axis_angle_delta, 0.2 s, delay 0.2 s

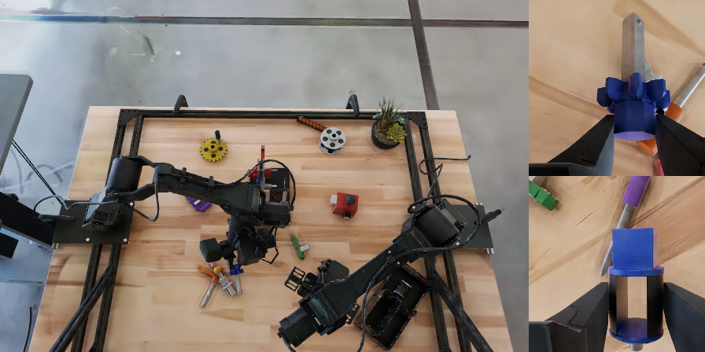R -181 -115 61, 30 -1 -95, -48 -86 -14, 27. L -123 94 67, -58 14 -80, -31 88 37, 20. Camera -300 14 1030, 41 1 -91, 1 -100 0

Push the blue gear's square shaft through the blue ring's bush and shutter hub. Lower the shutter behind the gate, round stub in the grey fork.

right position: 0.0 0.0 0.6; gripper: 0.0
left position: 0.1 0.1 0.6; rotation: 0.98 -0.06 0.19 0.4; gripper: 0.0
